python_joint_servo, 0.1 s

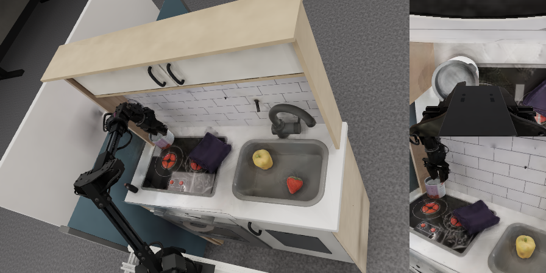R joints 25 30 -12 -3 65 27, 386 159 83, 14 1 -99, -3 -100 -1, 27. Camera -29 -501 767, 42 53 -74, 22 -85 -48
arm.servo_j([0.429, 0.521, -0.213, -0.044, 1.133, 0.466])
arm.gripper.move(0.027)

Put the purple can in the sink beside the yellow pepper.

arm.servo_j([0.429, 0.534, -0.205, -0.046, 1.113, 0.469])
arm.gripper.move(0.028)
